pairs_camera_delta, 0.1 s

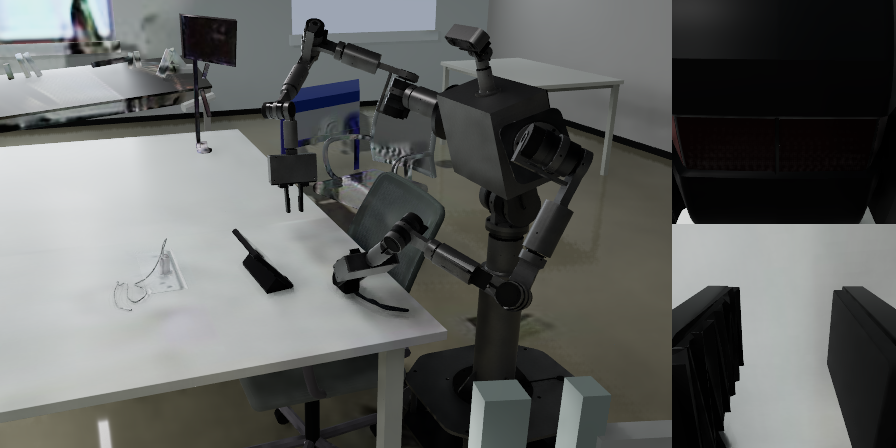R -127 -50 2204, 4 98 19, 96 -9 25, 30. L 34 142 1912, -34 34 88, 90 -14 40, 46. Camera 840, 0 -94 -34

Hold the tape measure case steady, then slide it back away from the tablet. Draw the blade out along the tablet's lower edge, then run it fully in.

R: position x=+0 y=+0 z=+0 rotation rx=-0.1 ry=+0.0 rz=+0.0 grip=-1 | L: position x=+13 y=-1 z=+6 rotation rx=+0.0 ry=-0.4 rz=-0.2 grip=-11
